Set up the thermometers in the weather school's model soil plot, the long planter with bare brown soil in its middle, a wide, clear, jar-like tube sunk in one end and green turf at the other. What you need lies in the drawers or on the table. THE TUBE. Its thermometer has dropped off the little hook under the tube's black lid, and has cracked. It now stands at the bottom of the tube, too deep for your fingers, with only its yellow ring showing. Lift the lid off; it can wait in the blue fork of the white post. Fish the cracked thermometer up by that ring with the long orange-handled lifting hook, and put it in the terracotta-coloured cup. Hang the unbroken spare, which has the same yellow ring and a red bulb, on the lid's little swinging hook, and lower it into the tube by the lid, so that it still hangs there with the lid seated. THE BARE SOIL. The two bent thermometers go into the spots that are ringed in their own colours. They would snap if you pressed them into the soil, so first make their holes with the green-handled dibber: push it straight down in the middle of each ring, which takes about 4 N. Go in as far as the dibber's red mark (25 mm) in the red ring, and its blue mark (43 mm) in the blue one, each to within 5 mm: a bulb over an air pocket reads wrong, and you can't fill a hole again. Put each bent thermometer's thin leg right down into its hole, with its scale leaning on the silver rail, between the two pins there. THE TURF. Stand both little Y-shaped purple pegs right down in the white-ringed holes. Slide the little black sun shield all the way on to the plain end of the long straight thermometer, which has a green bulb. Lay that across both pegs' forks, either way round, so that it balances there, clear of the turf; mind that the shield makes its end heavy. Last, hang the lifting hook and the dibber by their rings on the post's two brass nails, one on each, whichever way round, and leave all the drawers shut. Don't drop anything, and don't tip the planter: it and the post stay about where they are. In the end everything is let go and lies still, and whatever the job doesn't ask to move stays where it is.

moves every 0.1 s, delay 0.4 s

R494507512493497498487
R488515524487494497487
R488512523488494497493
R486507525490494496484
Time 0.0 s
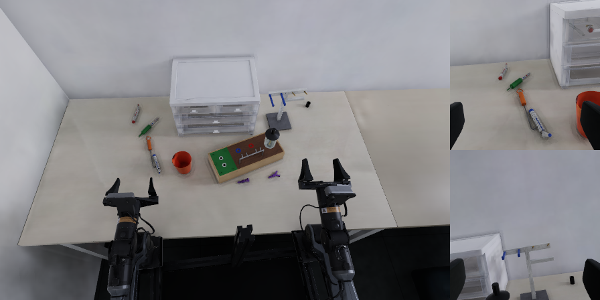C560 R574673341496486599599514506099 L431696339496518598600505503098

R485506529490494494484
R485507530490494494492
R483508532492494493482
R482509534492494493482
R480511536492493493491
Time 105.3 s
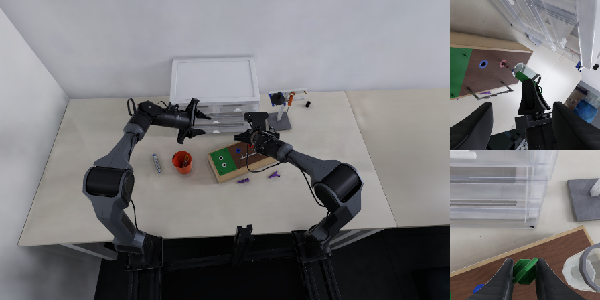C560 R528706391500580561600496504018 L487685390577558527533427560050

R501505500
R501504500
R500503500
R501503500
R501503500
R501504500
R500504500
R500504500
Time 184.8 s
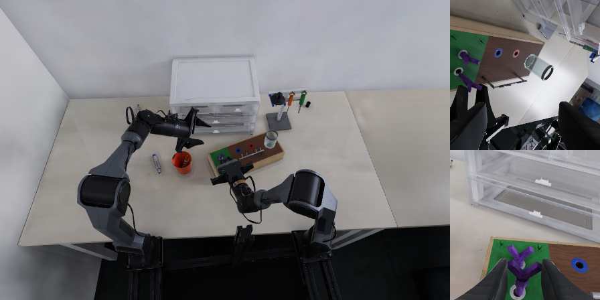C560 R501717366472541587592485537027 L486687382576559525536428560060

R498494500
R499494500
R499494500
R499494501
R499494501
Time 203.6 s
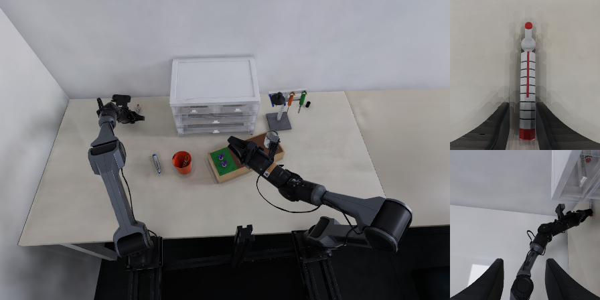C560 R509669358421501561508599509034 L399744437510585551599496488019

L502501498499500500495
L502501498499500500495
L502501498499500500505
L502501498
L502501498
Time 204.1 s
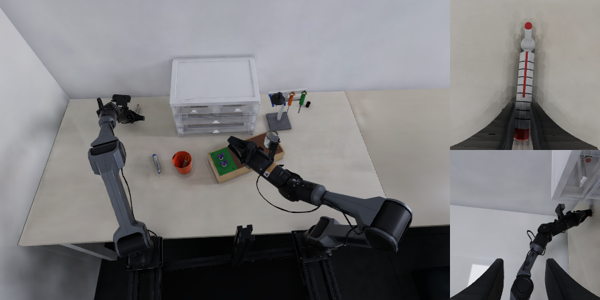C560 R509669358421501561508599509034 L399744437510585551599496488012

L502489497
L502477496
L505475483497494497500
L508478470495488496500
L507487474496489496500
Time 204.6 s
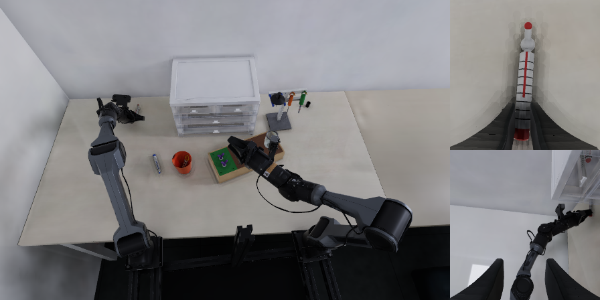C560 R509669358421501561508599509034 L399744437510585551599496488012

L512490475498488497500
L517488474500487497500
L521485472501486497500
L525480475504488497500
L527477478506489497500
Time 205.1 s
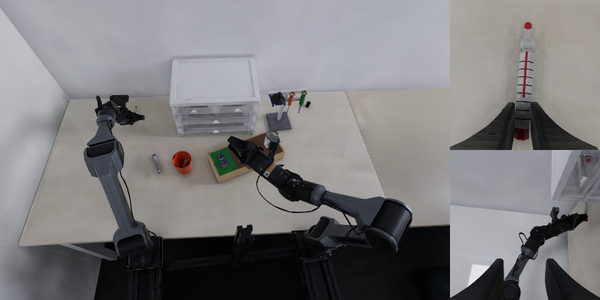C560 R509669358421501561508599509034 L402737429508588547600492499012

L529475480507489497500
L520481488506492498500
L521481487506493497500
L523480484508493496500
L528478480509492495500
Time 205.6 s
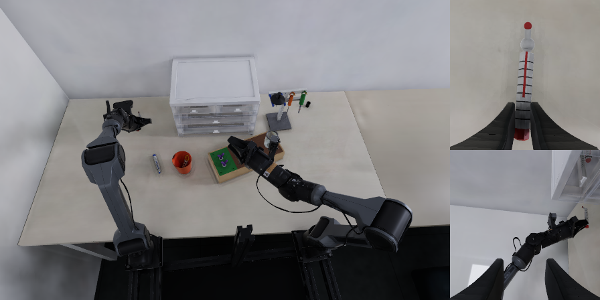C560 R509669358421501561508599509034 L412731418503587549598488516012

L522482487507494497500
L521481487508495496500
L523479485509495495500
L528477480511495493500
L522481487509496494500
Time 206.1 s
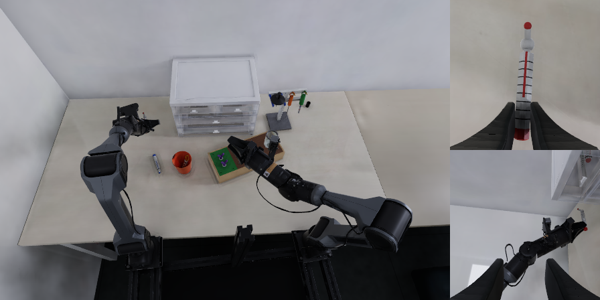C560 R509669358421501561508599509034 L422724411501583556595482525012

L522481487509497493500
L524479485510497492500
L529477480512497490500
L522482487509497492500
L522481487510498491500
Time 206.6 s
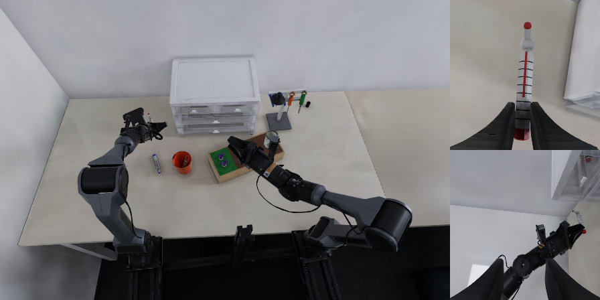C560 R509669358421501561508599509034 L432716404502577564592473529012

L525479485510499490500
L528478482511500488500
L530476481511500486500
L530475480511500484500
L526478482510500485500
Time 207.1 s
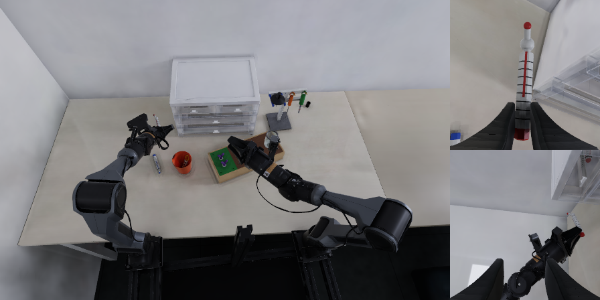C560 R509669358421501561508599509034 L442709397508568573587460528012

L527477482510502484500
L529477481510503483500
L526479484508503485500
L526478483507504485500
L528477481507505483500
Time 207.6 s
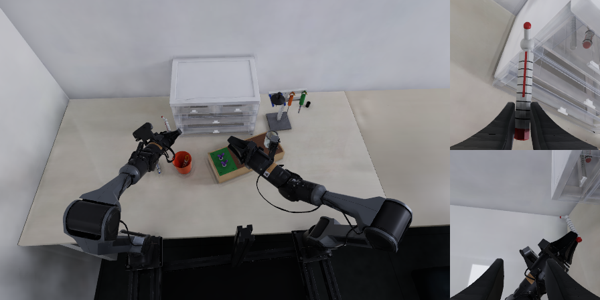C560 R509669358421501561508599509034 L453700388519554582578441521012

L524481484506505486500
L525480483506506484500
L527478481506507483500
L523481484505505485500
L524479483504506484500
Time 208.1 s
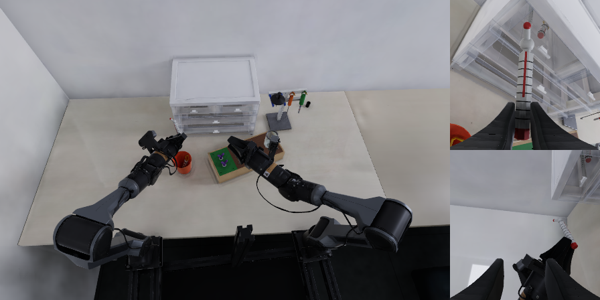C560 R509669358421501561508599509034 L464692381532540586564424512012

L526478481503508483500
L521482485502506485500
L523481483502508485500
L526479480501509483500
L520482485501507486500
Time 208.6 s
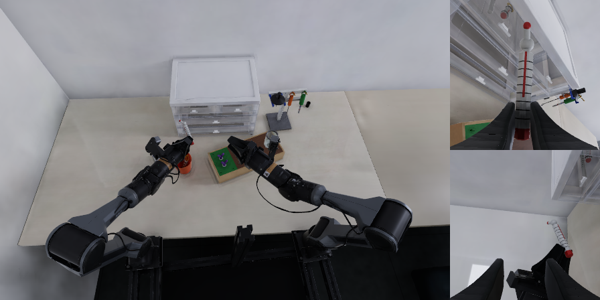C560 R509669358421501561508599509034 L473685373546527585548412502012

L522481483500509485500
L525480481500510484500
L520484484500508487500
L519483484500509488500
L518484486499508488500
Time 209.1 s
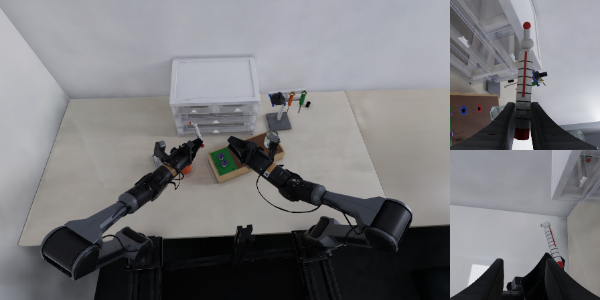C560 R509669358421501561508599509034 L482678367559515580527404498012

L519484485498509488500
L514487489500507492500
L511489491500506493500
L511489492500505494500
L511489493500505494500
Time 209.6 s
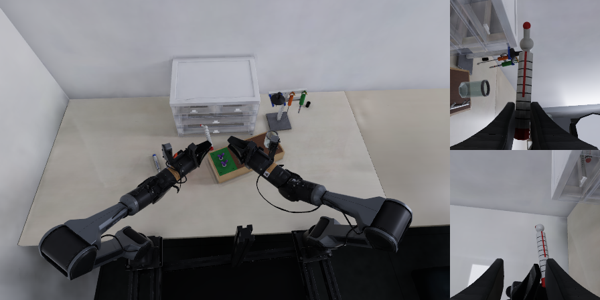C560 R509669358421501561508599509034 L489673361569505572509400498012

L510491494500504494500
L509490495500504494500
L509491496500504495500
L509492497499504495500
L509492497500504496500
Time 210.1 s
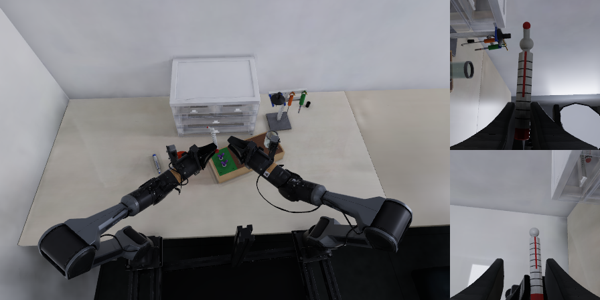C560 R509669358421501561508599509034 L493670357574500567500400500012

L507493498501502497500
L505494500
L503495501
L502495502
L502496503
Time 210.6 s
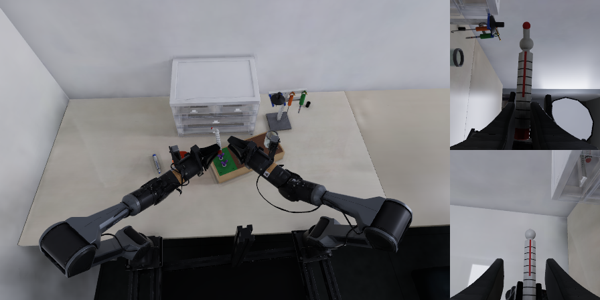C560 R509669358421501561508599509034 L496668355577497563494400502012

L501495503
L501495503
L501495503
L501495503
L501495503
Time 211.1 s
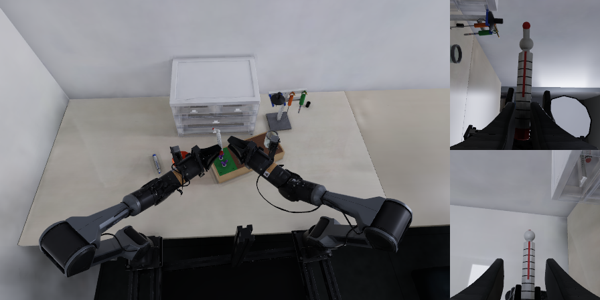C560 R509669358421501561508599509034 L496668355578496563493400502012

L501495503
L501496503
L501497502
L501497502
L501497502
L501497502
L501498502
L501498502
L501497502
L501497502
L501498502
L501498502
R493500506498502500500 L501498502
R488500510496503499500 L501497502
R486502511495504499500 L501497502
R487506511494503499500 L501497502
R489508510495503499500 L500498501
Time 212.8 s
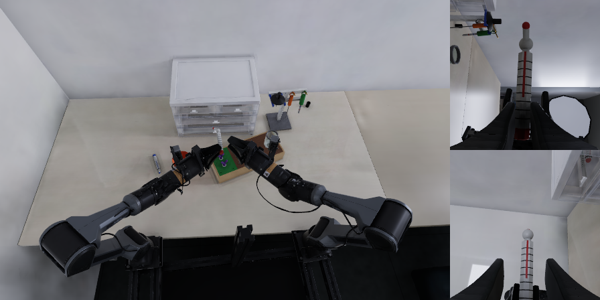C560 R508669358421500561508599510034 L496667355578496563493400501012

R489508508496502498500 L500498501
R492507506497501498500 L500498501
R493507505
R493507505
R491506506
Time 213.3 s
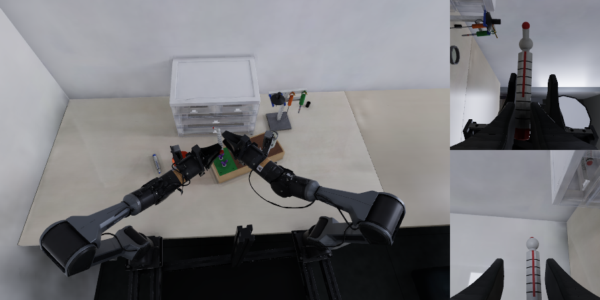C560 R504667362424503564508600506034 L497667355578496563493400501012

R491506506
R493506504
R496506502
R497506501
R498506501
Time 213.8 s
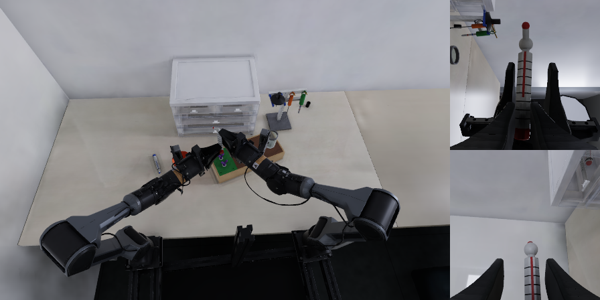C560 R501668364424504565509600504034 L497667355578495563493400501012

R498506501
R498506501
R498506501
R498506501
R498505500
R499503500
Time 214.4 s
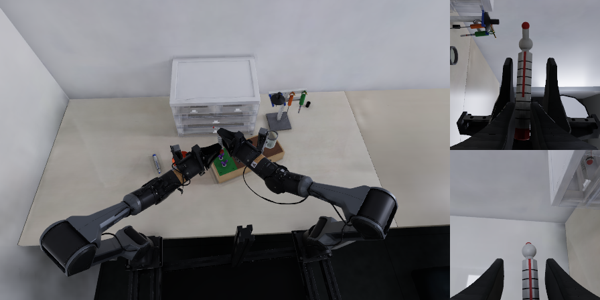C560 R501668365424504565509600504034 L497667355578495563493400500012

hold
hold
hold
R499501500500500500495
R499501500500500500495
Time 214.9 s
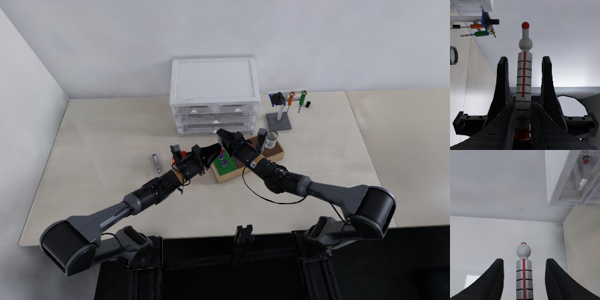C560 R500669365424505565510599503034 L497667355578495563493400500012

R499500500500500500490
R500499499500500501490
R500499499500500501490
R500499499500500501490
R500499499500500501491
R500500499500500500493
R500500499500500500494
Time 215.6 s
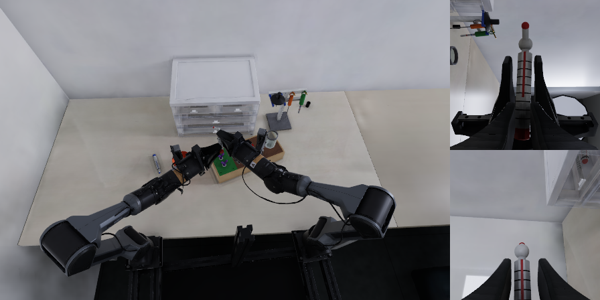C560 R500669365424506565510599503020 L497667355578495563493400500012

R500500500500500500495
R500500500500500500495 L500500500500501500518
R500500500500500500505 L500500500500500500518
L501500499500501500511
hold
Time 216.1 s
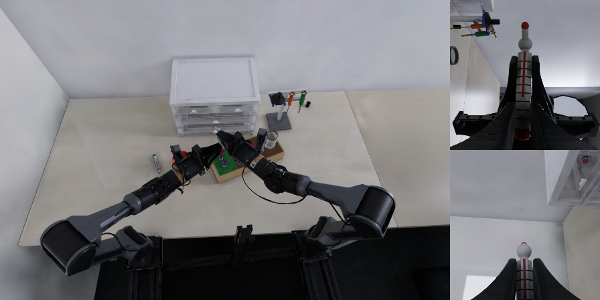C560 R500669365424505565510599503012 L497667355578495563493400501012

hold
hold
hold
hold
hold
hold
